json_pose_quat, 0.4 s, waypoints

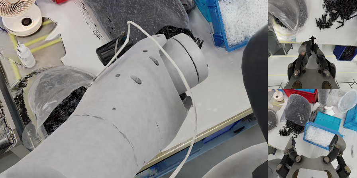R 450 -333 259, 75 24 -62, 31 -95 1, 121. L 334 58 196, 27 -4 -96, 7 -100 6, 6. Camera 91 210 843, 38 -20 -90, -47 -88 0
{"right": {"position": [0.450, -0.333, 0.259], "rotation": [0.065, -0.888, -0.140, -0.433], "gripper": 0.121}, "left": {"position": [0.334, 0.058, 0.196], "rotation": [0.023, 0.989, 0.037, 0.138], "gripper": 0.006}}

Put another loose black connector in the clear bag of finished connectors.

{"left": {"position": [0.322, 0.150, 0.208], "rotation": [0.046, 0.984, 0.103, 0.138], "gripper": 0.000}}
